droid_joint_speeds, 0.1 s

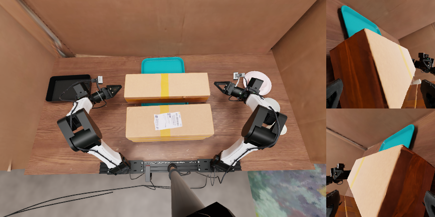R joints -26 113 68 -11 -76 2, 436 -279 152, 55 81 -20, 35 -45 -82, 94. L joints 27 114 69 -16 75 2, 430 292 144, 56 -80 -21, -33 -44 83, 94. Camera 30 35 900, 33 0 -94, -2 -100 -1

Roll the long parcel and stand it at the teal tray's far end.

[0.05, 0.22, -0.04, 0.46, 0.04, 0.16, 0.00, -0.04, 0.22, 0.02, 0.23, -0.04, -0.06, 0.00]
